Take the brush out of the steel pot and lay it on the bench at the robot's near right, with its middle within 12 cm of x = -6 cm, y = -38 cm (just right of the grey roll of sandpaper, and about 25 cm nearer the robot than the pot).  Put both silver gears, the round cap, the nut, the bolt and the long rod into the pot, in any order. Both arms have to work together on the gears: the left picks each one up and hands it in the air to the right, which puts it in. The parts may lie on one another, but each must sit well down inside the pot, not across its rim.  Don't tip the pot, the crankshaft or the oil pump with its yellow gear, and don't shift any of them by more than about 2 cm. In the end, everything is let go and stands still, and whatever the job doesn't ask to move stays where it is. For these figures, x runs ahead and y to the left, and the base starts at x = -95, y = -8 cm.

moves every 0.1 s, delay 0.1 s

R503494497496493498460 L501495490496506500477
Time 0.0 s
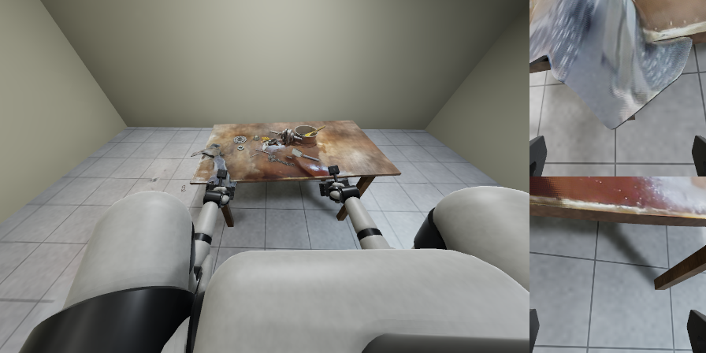C546 R587655385514566573598479500090e576601269 L443658383488567573598521497089e452602266

R506487495492486496460 L500489480493511500477
R511483494491484495474 L497487475491514501488
R512480496492484494494 L498492471489515502500
R509482495491483495500 L500492470489516501500
R508483493490483495500 L501490471489515501500
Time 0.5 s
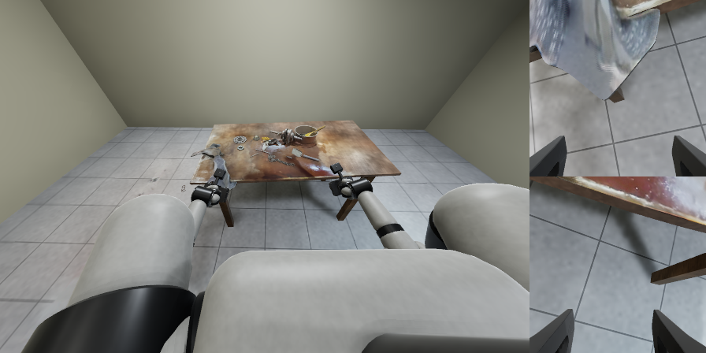C546 R590650382503576565593474526047e588595268 L443652374503576565595518474064e440598260

R511482493491484494500 L499490472489515501500
R510481494491484494500 L500490472490515501500
R510482493490483495500 L499490471490515501500
R511481494491483495500 L499490470489515501500
R512479496492484494500 L497489471489515502500
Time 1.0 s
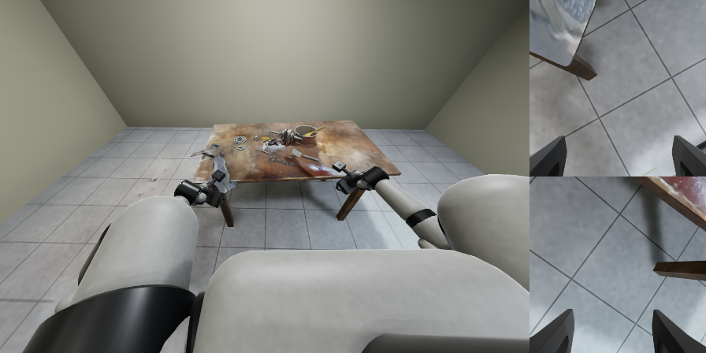C546 R594644377493587549578474557047e603580271 L445646361519586548584510447064e425587256

R511481495491484494500 L497488473490515502500
R510481494491484495500 L497488473490514501500
R513482494491484494500 L498487475491514501500
R513482494491484494500 L499492485495509501500
R510482493490484495500 L499498495498503501500
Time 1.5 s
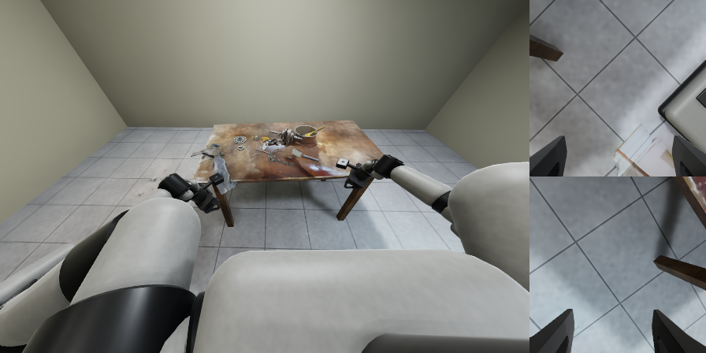C546 R598637373489594532554479581047e611565274 L444640348527592527569500428064e414573255

R511481494490484495500
R511481494491484495500
R507487497495491497500 L501500498
R506490497495493497500 L501501498
R505491494493490497500 L501501498
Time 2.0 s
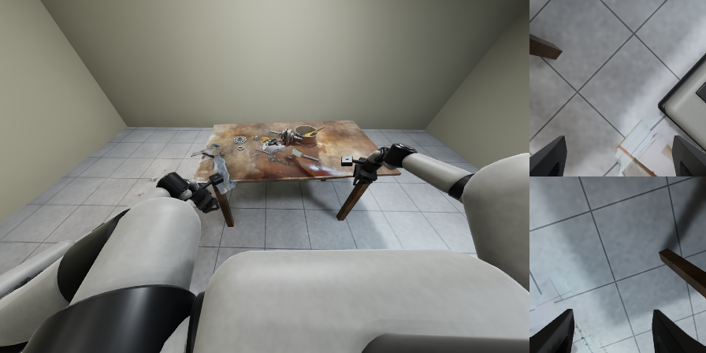C546 R603630371492598516532487594047e613555276 L444640348527593526568500427064e413571255

R505491494494490497500
R504490499497495498500
R504492499497496498500
R503494496496494498500
R502493496496493499500 Le497494501
